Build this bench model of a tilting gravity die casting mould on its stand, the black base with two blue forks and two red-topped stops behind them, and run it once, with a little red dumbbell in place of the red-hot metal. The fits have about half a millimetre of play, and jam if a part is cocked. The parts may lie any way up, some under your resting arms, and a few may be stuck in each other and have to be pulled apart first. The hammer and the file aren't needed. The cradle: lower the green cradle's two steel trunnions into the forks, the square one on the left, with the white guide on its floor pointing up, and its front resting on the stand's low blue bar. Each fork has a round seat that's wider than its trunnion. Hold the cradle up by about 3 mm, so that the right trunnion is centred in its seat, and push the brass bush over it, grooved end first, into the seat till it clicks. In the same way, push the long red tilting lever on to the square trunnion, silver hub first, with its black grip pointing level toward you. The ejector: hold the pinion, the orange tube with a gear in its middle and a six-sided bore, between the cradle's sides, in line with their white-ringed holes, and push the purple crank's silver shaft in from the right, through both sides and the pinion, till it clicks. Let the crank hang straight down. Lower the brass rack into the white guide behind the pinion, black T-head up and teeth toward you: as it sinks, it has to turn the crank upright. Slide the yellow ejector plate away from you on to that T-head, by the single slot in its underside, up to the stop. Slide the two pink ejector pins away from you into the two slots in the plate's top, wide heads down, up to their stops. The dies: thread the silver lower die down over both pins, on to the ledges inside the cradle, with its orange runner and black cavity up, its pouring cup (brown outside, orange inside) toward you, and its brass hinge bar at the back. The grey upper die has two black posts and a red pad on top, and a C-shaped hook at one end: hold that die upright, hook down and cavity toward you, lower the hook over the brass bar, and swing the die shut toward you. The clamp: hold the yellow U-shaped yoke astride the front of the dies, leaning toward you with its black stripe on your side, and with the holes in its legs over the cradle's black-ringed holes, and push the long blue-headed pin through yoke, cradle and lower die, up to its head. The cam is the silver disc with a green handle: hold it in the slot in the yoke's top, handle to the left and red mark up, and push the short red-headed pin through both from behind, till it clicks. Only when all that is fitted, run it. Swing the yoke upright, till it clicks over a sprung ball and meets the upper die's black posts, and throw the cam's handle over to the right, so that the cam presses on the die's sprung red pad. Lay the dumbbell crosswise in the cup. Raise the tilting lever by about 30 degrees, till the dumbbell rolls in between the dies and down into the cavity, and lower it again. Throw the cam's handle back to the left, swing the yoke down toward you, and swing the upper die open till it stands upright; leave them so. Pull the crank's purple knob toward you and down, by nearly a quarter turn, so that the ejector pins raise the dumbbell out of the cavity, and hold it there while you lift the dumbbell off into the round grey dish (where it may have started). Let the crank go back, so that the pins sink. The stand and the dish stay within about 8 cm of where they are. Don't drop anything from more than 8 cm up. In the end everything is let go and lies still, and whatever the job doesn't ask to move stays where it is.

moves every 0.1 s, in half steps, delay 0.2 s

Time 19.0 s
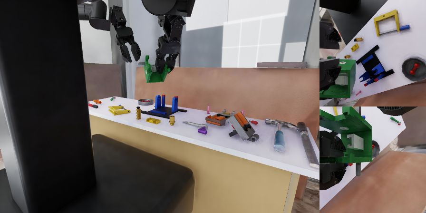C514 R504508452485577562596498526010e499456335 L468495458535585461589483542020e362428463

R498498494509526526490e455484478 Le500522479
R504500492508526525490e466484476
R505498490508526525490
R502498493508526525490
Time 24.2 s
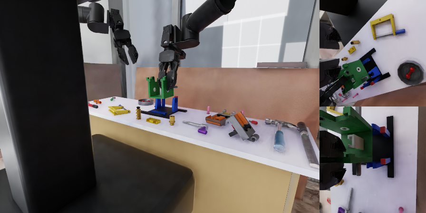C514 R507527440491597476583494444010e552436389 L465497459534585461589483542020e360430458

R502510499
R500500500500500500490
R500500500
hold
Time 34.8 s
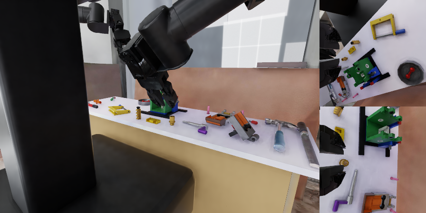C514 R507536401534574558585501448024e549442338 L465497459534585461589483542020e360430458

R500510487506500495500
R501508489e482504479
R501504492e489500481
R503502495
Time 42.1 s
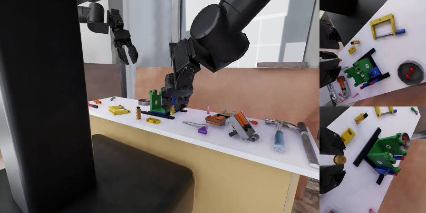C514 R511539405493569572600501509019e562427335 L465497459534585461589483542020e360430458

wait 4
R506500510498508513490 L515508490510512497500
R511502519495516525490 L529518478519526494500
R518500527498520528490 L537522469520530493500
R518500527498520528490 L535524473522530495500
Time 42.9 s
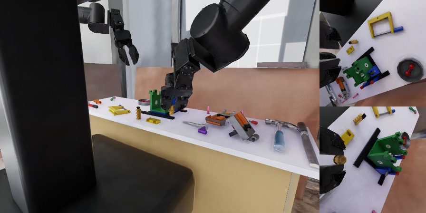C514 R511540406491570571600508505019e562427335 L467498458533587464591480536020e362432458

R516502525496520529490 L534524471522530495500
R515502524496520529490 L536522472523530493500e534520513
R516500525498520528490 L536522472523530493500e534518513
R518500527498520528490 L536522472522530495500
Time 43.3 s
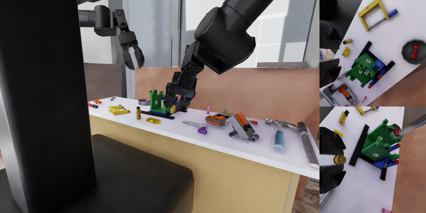C514 R513540411486570570595530489019e562427335 L474503452530591471595472512020e369438459

R515502527498520528490 L536524472520530493500
R515500527496520527490 L535524473520530493500
R513500528496520529490 L535524473522530495500
R511500528496518529490 L536522472523530493500
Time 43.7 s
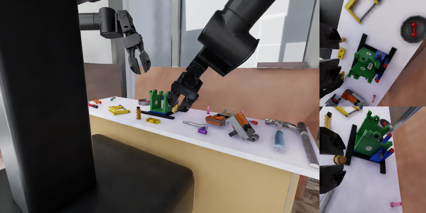C514 R516541416482569570583549474019e562427336 L481508446529594480594468486020e376442460

R515500530498518528490 L535522470523530493500
R513500531498518528490 L534524471522530495500
R515500530498520528490 L536524472522530495500
R515500530498520528490 L535522473523530493500
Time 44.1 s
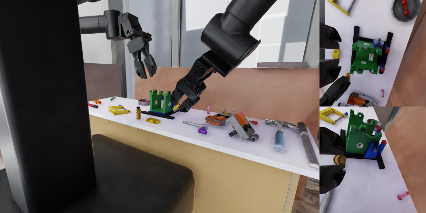C514 R518541421476566571565565461019e563427337 L489513441530595490586468461020e384447459

R513500528498518528490 L536522472523530493500
R515500530496518529490 L534524471522530495500
R517500530496520529490 L535524473522530495500
R517500530498520528490e493512504 L535524473522530495500
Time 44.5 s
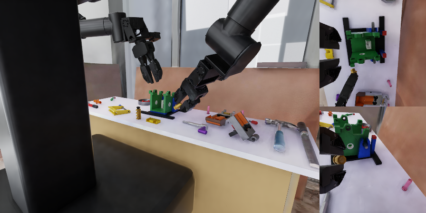C514 R521542426472563573543576451019e563428339 L496518435534594499574473438020e392450459

R513502528496520527490e490514503 L521512482513516497500
R514502525495520528490 L506504495504504499500
R514502525496520529490
R518502527498520528490
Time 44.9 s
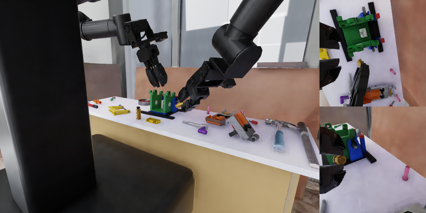C514 R523542431470559575518580443019e562430341 L501521431537593504563479425020e399452458

R518502527498520528490
R518502527498520528490
R516502525498518525490
R514502522497516521490
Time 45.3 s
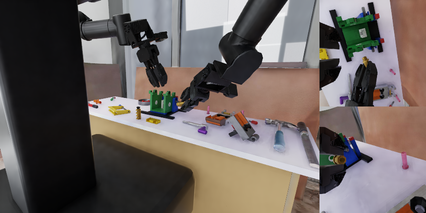C514 R525542436468555577491580440019e560433344 L501521431537593505563479425020e399452458

R513502518496512517490
R509500511499506508490
R509500511501506507490
R508500512499508511490
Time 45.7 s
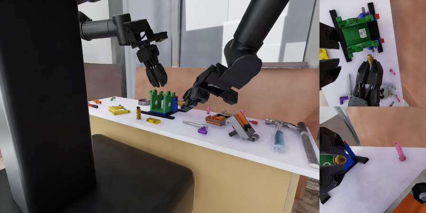C514 R527542440468552579474575440019e559436347 L501521431537593505563479425020e399452458

R506500513498510513490
R509502511498510513490
R506502510499508511490
R504502505500504506490
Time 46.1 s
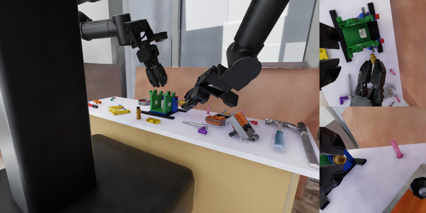C514 R528542442469551580464572441019e558437348 L501521431537593505563479425020e399452458

hold
hold
hold
R497502503499502496490
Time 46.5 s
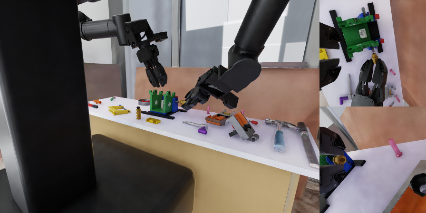C514 R529542443469550581461571441019e557438349 L501521431537593505563479425020e399452458

R493502504498502491490
R485500504
R487498506
R493500504
R490500506
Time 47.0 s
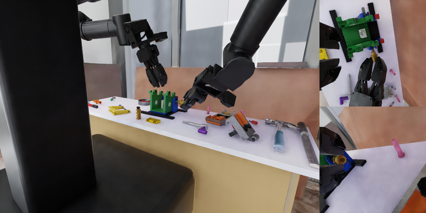C514 R528543444471551581463572441019e557437348 L501521431537593505563479425020e399452458

R484500509
R500500500
R500500500
hold
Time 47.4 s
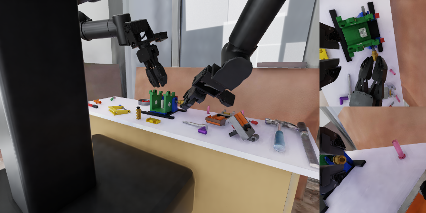C514 R527542445472551581463572441019e557438348 L501521431537593505563479425020e399452458

hold
hold
R504500502500500497490
R507500502
R504500502
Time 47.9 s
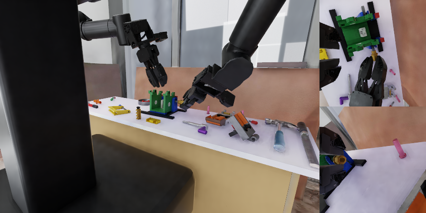C514 R527543445471552581463572441019e557438348 L501521431537593505563479425020e399452458

R504500499
hold
hold
hold
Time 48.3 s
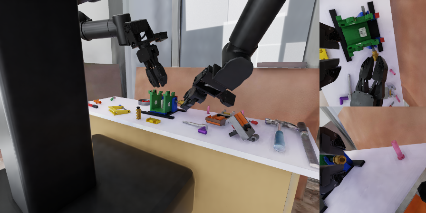C514 R528543445472552581463572441019e557438348 L501521431537593505563479425020e399452458

R497500503
R491500505
R491500505
R487498506
R482498507
R481498508
R480492507
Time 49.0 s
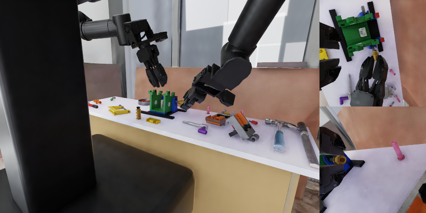C514 R528543445473552581464572441019e557438348 L501521431537593505563479425020e399452458

R500500500500500500490
R500500500
hold
hold
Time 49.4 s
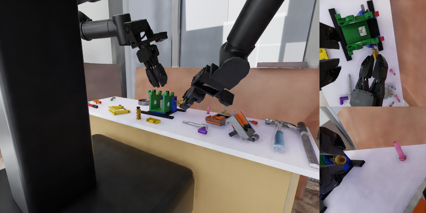C514 R527543446473553581464572441019e557438349 L501521431537593505563479425020e399452458

hold
R499496496497498503490
R497492490495496507490
R502492493497498505490
R504496499
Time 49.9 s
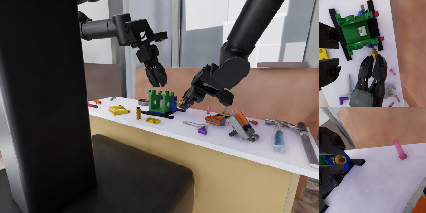C514 R527543445471553580463571439019e557438348 L501521431537593505563479425020e399452458

hold
hold
hold
hold
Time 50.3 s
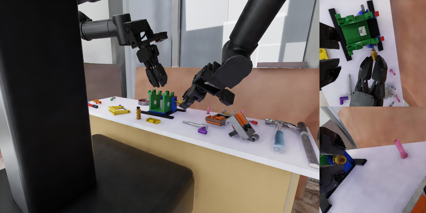C514 R527542445470554579463570439019e558437348 L501521431537593505563479425020e399452458

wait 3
R494500502
R488500505502500499490
R491502505
R485502504
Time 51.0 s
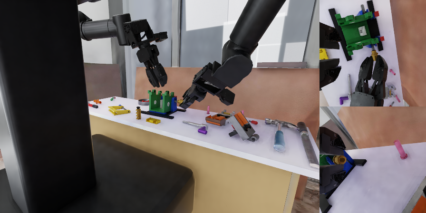C514 R527542445470554579463570439019e558437348 L501521431537593505563479425020e399452458

R484502506503500500490
R485500504
R491498502
R493494501e493504485
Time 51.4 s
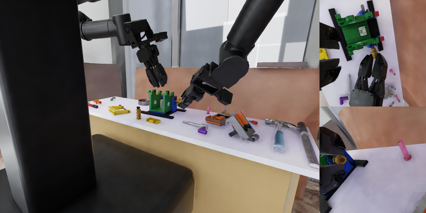C514 R525542446471553580463571440019e558437348 L501521431537593505563479425020e399452458

R493494501e491506487
R497496500
hold
hold
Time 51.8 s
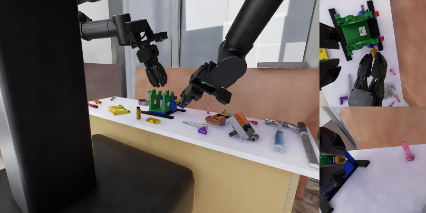C514 R524541446471553580463571440019e557438347 L501521431537593505563479425020e399452458

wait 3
R496500501503500500490
R496500501
hold
R497500503
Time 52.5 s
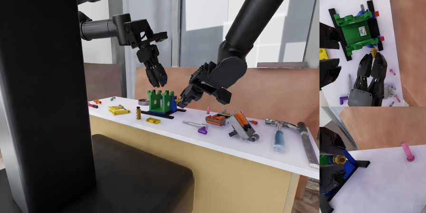C514 R524541446471552580463571440019e556438347 L501521431537593505563479425020e399452458

R491500505
R488500508
R485500510
R484500509
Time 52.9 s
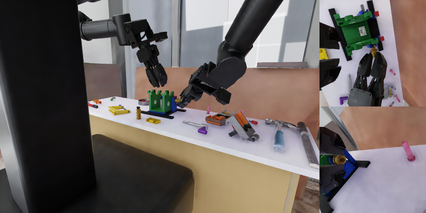C514 R524541447471552580463572441019e556438347 L501521431537593505563479425020e399452458

R484500509
R484498509
R488498505
R493498504e493506495
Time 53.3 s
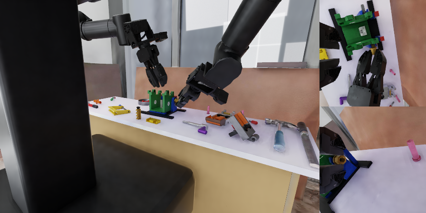C514 R522541448471552580463572441019e555439347 L501521431537593505563479425020e399452458

R493498504
R494498502
R494498502
R494498502
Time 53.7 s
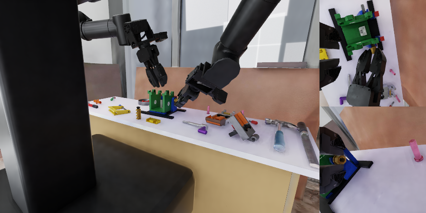C514 R521541448471552580463572440019e555440347 L501521431537593505563479425020e399452458

R494498502
R494498502
R494498502501498502515 L500500500500500500513
R494500502501500502515 L500500500500500500513
R497500500500500500512 L500500500500500500509
R502504496499500498506
